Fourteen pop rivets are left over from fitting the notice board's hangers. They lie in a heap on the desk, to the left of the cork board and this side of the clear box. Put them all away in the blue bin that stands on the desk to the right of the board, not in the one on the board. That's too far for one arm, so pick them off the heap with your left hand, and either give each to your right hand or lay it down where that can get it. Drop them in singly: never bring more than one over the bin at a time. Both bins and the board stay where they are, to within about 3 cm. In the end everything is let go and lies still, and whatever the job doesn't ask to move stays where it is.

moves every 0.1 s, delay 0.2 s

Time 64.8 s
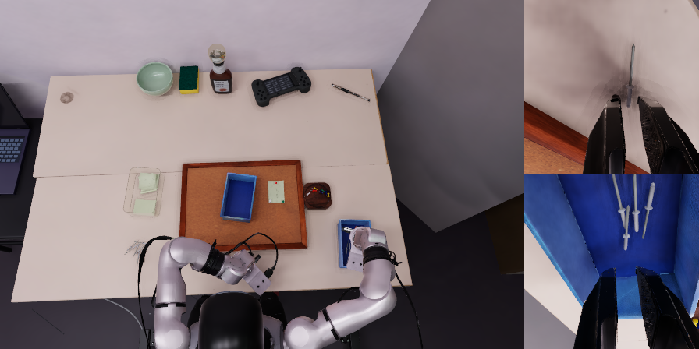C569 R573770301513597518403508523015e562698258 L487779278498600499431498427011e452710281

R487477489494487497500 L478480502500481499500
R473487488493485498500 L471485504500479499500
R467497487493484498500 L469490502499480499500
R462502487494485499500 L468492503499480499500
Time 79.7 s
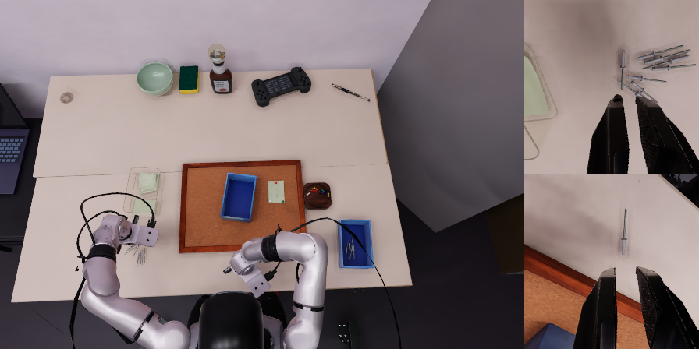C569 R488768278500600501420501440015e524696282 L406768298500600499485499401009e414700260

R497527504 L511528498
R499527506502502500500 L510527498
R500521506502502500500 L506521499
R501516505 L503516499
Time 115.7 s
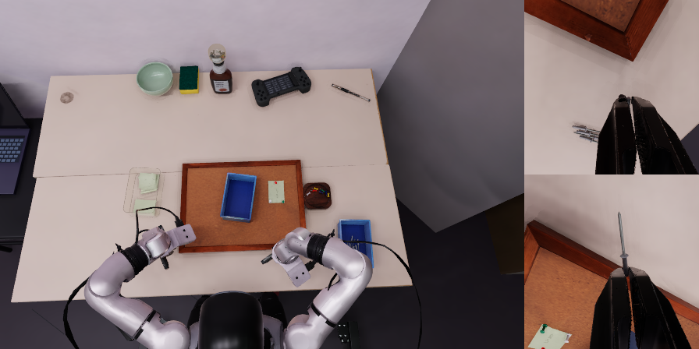C569 R517764285499600502418500443003e549692271 L434769289499600499545499411003e417697263

R543500505499509498497 L542501489499515499498
R543500505499509498497 L542500489500515499498
R543500505498511498497 L542500488500517499498
R543500505498514498497 L541500488500520499498
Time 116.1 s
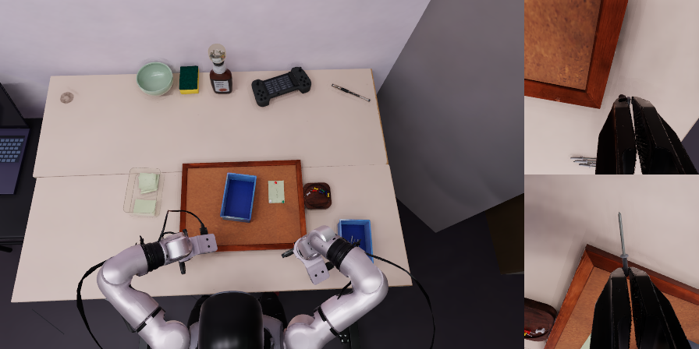C569 R531762287499600502411500454003e557692263 L448769286499600498526499403003e423697269

R544500506499515498497 L541502488499522499498
R544501505499516498497 L540503489499523499498
R545502505499516498497 L540504489500523499498
R544502505499516498497 L540504491501522499498
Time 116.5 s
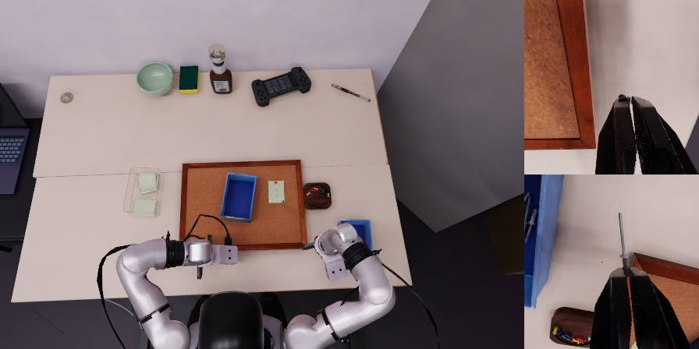C569 R545761290499600501405499470003e560693258 L462770282498600498501498400003e433699276

R546503505498516498497 L540504491500522498498
R546502505498516498497 L540505492500522498498
R547505505499516498497 L538510493500522498498
R545508505499516498497 L536514492500522499498
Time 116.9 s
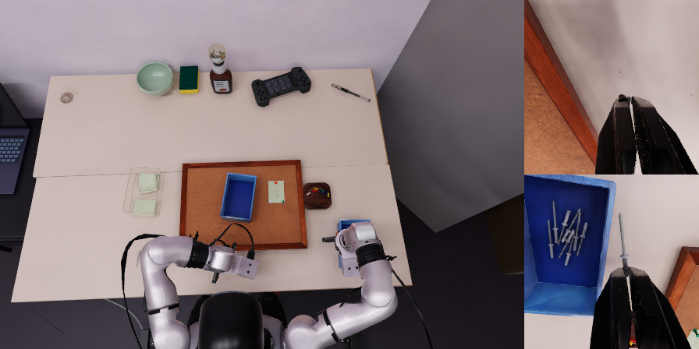C569 R559761292498600501401498489003e561695258 L476772279498600498472498404003e445701280

R536519503499516497497 L525516496500522499498
R527526502499517497497 L515516498500522499498
R515526500500516498497 L506512500500521499498
R508521501501514498497 L504508498500520499498
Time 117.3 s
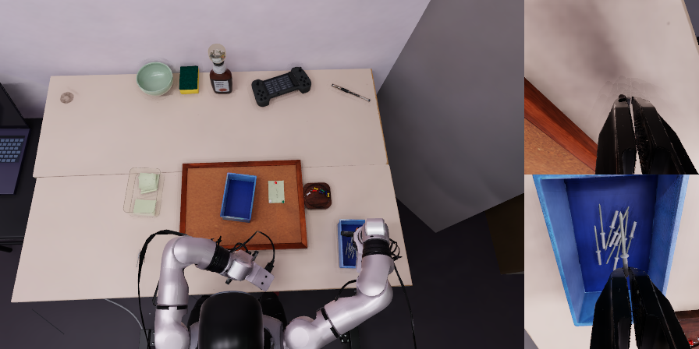C569 R572767294499600499401499511003e560699262 L487777277498600499445498417003e456703281

R505511501500509499514 L502503498500513499514
R503504501500504499513 L502501496499507500506
R504489499500497499509 L500493495498506500500
R504478496499491499500 L497486497499507500500
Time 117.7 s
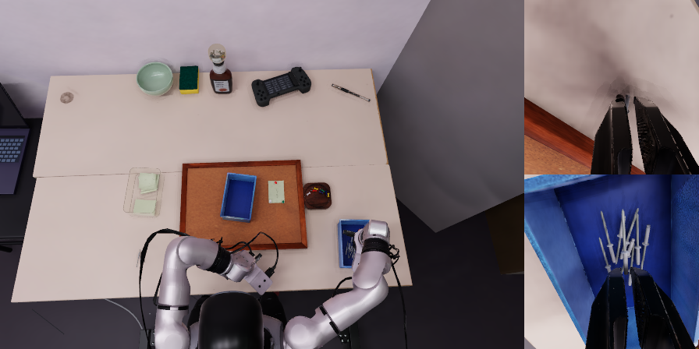C569 R573772295499600500402499522010e560702263 L487779278499600500433499426008e457702280

R498476494498487498500 L485483500499509499500
R493482489496487497500 L473485502498510499500
R490488489496489497500 L471488502498510500500
R480495489497489497500 L471493499497510500500
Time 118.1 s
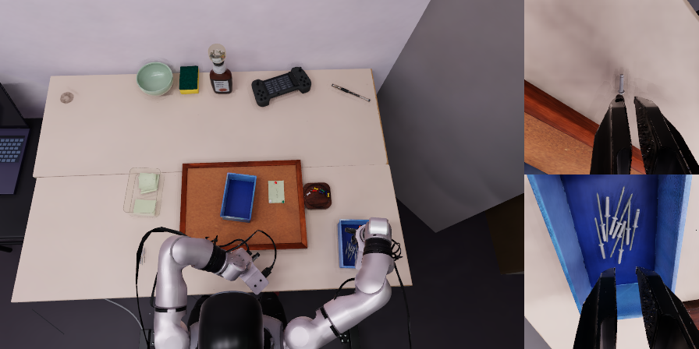C569 R571764296498600503401498512015e560698262 L484774279499600501428500431007e454697280

R470499490498488498500 L469496500498510500500
R460501490498488500500 L466497502498510500500
R459502492498487500500 L466498502498511501500
R458502492499488500500 L465498503498511501500
